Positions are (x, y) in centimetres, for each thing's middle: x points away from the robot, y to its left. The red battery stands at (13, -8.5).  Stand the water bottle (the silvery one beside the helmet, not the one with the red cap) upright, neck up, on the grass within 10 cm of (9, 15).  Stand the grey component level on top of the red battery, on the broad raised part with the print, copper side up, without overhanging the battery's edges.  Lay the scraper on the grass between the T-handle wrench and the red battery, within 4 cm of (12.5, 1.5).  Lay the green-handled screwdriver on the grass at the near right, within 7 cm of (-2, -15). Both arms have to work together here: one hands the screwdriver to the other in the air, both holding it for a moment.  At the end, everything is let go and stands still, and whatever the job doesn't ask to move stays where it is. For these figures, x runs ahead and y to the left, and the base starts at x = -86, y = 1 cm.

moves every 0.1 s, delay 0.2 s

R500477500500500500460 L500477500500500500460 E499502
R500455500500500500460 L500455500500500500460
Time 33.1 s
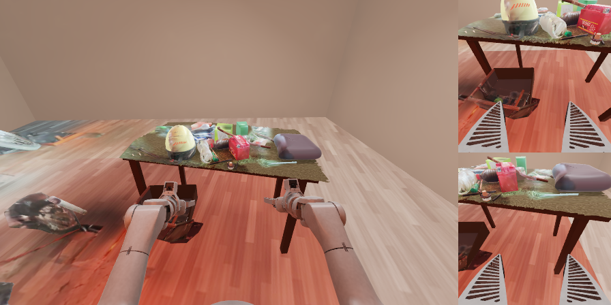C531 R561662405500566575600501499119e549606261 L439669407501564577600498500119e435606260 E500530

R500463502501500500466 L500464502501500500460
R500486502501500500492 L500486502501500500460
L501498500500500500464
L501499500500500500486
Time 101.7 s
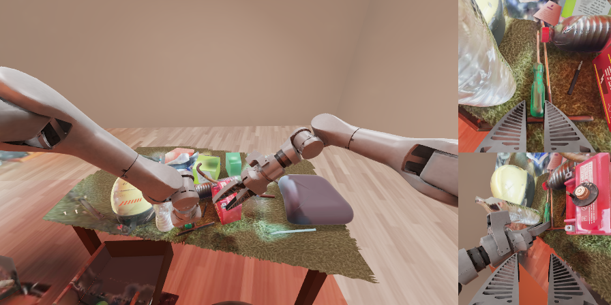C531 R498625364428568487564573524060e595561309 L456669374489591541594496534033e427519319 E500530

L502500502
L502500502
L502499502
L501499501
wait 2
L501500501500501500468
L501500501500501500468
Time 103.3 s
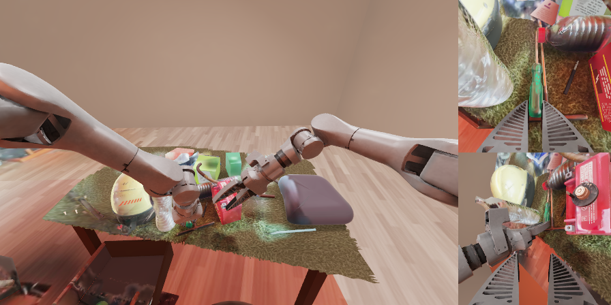C531 R498625364428568487564573524060e595561309 L457667374491592538594495534024e426517318 E500530

L502496489e490501497
L503500483
L504500484
L502499489
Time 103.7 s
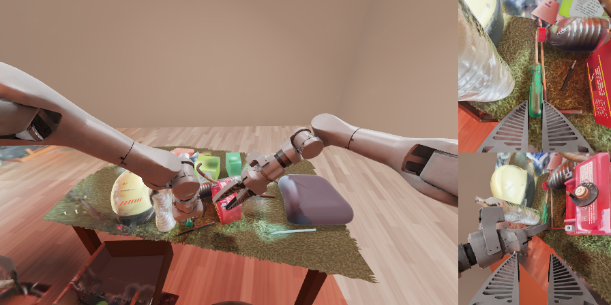C531 R498625364428568487564573524060e595561309 L459664371492594535594495535024e424515317 E500530

L501498490
L502498488
L503498486
L503498486
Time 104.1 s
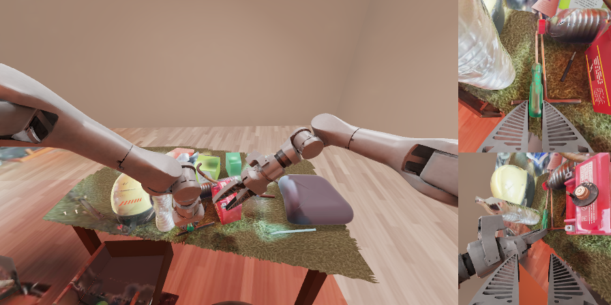C531 R498625364428568487564573524060e595561309 L461664366492594534594495535024e423515317 E500530

L503497487
L502498491
L503496491
L504495490501500500490
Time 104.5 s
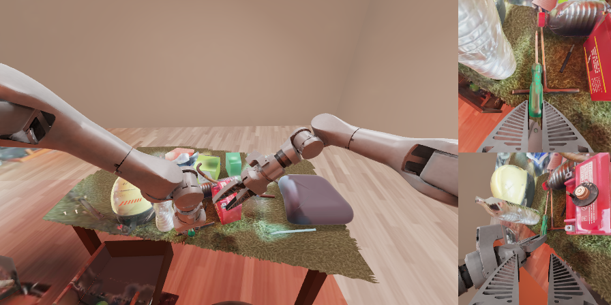C531 R498625364428568487564573524060e595561309 L463664361492594534594495535024e423515317 E500530

L506494489502500499490
L506494488
L505493488501499499490
L506493489502499498490
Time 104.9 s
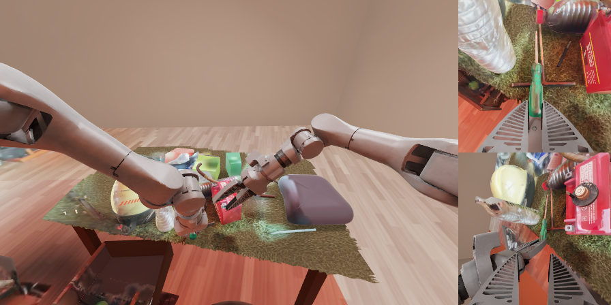C531 R498625364428568487564573524060e595561309 L465662356493593536593493535024e423515316 E500530

L505494491e505493501
L507484492504499497490e503488499
L514472495507499495490
L516467495508498493490
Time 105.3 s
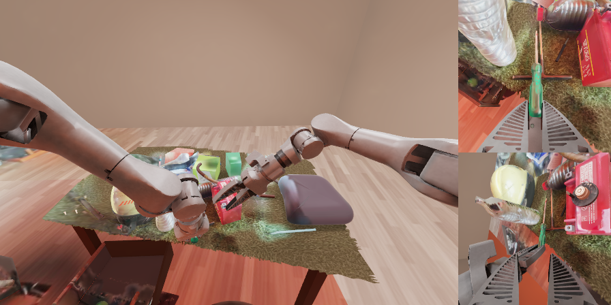C531 R498625364428568487564573524060e595561309 L468660352495593538593490536024e423514316 E500530

L514467495508498493490
L508480497505498496490
L502492500e502494500
Le503495500
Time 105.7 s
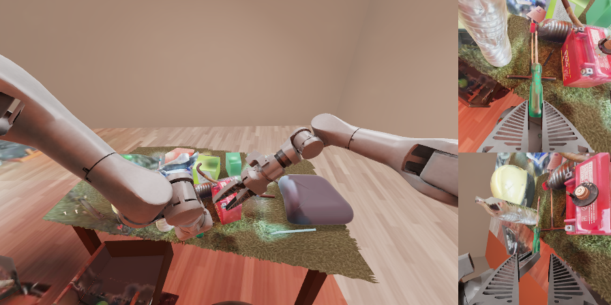C531 R498625364428568487564573524060e595561309 L474649350502588547591479536024e421509315 E500530

hold
hold
hold
hold
